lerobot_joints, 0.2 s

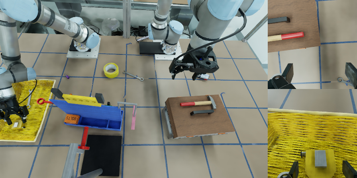R joints 46 -52 111 -181 -56 -43, 670 -627 36, 69 10 -72, 14 -99 -1, 76. L joints -89 -93 -87 -82 91 4, 549 261 356, 12 1 -99, -4 -100 -2, 87. Camera 860 13 813, -48 5 -87, 1 100 5
{"right_j1.pos": 46.4, "right_j2.pos": -51.9, "right_j3.pos": 110.6, "right_j4.pos": -180.6, "right_j5.pos": -56.4, "right_j6.pos": -42.7, "right_grip.pos": 86, "left_j1.pos": -88.5, "left_j2.pos": -93.0, "left_j3.pos": -87.5, "left_j4.pos": -82.2, "left_j5.pos": 90.8, "left_j6.pos": 4.1, "left_grip.pos": 100}

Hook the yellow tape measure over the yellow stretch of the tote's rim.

{"right_j1.pos": 46.5, "right_j2.pos": -51.1, "right_j3.pos": 110.3, "right_j4.pos": -181.1, "right_j5.pos": -56.5, "right_j6.pos": -42.5, "right_grip.pos": 86, "left_j1.pos": -88.5, "left_j2.pos": -93.0, "left_j3.pos": -87.5, "left_j4.pos": -82.2, "left_j5.pos": 90.8, "left_j6.pos": 4.1, "left_grip.pos": 100}
